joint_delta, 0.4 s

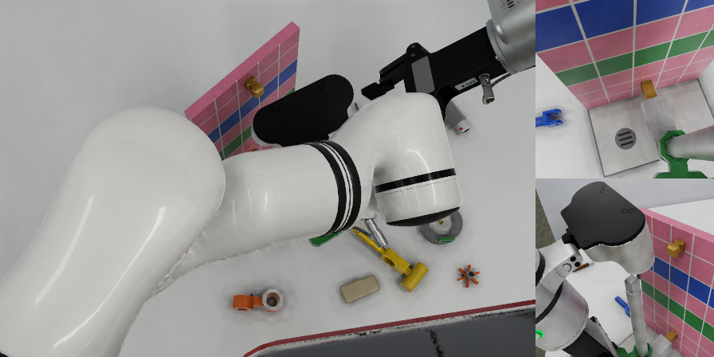R joints 55 77 -154 -38 -24 -68 78, 394 -113 218, 1 74 -67, 99 -10 -10, 35. L joints -99 -125 157 43 -69 -67 254, 334 -34 105, 27 11 -96, 37 -93 0, 46. Camera 100 55 831, 35 -6 -93, -16 -99 0

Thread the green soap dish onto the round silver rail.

R500500500500500500500501 L504488503480501509509454
